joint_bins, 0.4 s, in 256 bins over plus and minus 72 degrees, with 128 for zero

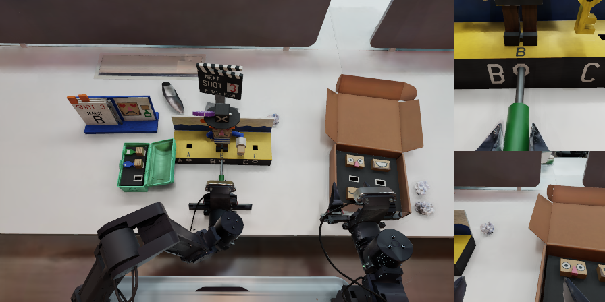R joints -2 17 16 -9 -4 1, 255 -300 197, 98 3 -21, 3 -100 -2, 71. L joints -62 122 46 51 -58 -23, 326 2 31, 96 -2 -27, -2 -100 2, 16. Camera -2 -3 876, 46 -1 -89, 0 -100 1

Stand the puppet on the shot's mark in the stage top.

128 128 128 128 128 128 209 133 131 133 129 133 132 1
